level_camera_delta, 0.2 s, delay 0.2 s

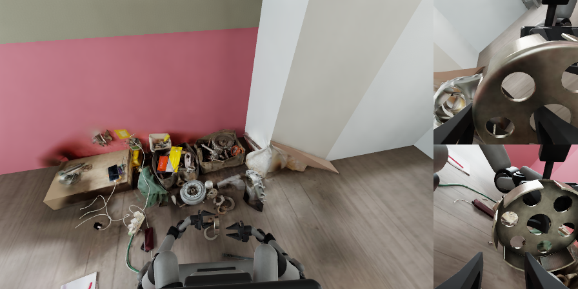R 62 1147 432, -100 0 -5, -4 -65 76, 34. L -19 1102 489, 100 0 7, 6 63 -78, 47. Camera 1354, 0 71 71, 100 0 0

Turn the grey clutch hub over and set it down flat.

R500501499500500500499 L503494500502502500483
